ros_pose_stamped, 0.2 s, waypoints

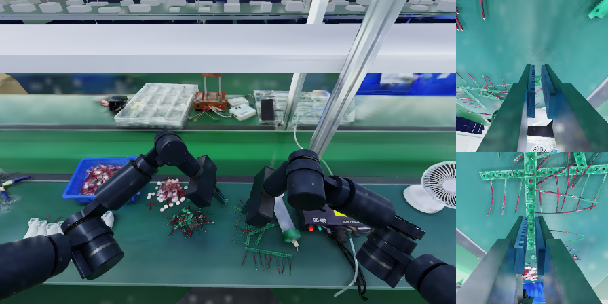R 441 -50 64, 10 36 -93, -97 25 0, 8. L 495 30 38, -10 -49 -87, 99 -8 -6, 7. Base. Head 0 46. Camera 151 2 652, 69 1 -72, 1 -100 -1
right_pose: {position: {x: 0.4407, y: -0.0500, z: 0.0641}, orientation: {x: -0.601, y: 0.777, z: 0.113, w: 0.150}}
right_gripper: {position: 0.0076}
left_pose: {position: {x: 0.4949, y: 0.0300, z: 0.0377}, orientation: {x: 0.706, y: 0.659, z: -0.209, w: 0.152}}
left_gripper: {position: 0.0072}
base: {forward: 0.0000, left: 0.0000, turn_left: 0.000}
head: {pan: 0.000, tilt: 0.803}

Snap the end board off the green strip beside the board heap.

right_pose: {position: {x: 0.4399, y: -0.0489, z: 0.0634}, orientation: {x: -0.601, y: 0.777, z: 0.114, w: 0.149}}
right_gripper: {position: 0.0000}
left_pose: {position: {x: 0.5129, y: 0.0329, z: 0.0276}, orientation: {x: 0.698, y: 0.700, z: -0.116, w: 0.098}}
left_gripper: {position: 0.0000}
base: {forward: 0.0000, left: 0.0000, turn_left: -0.002}
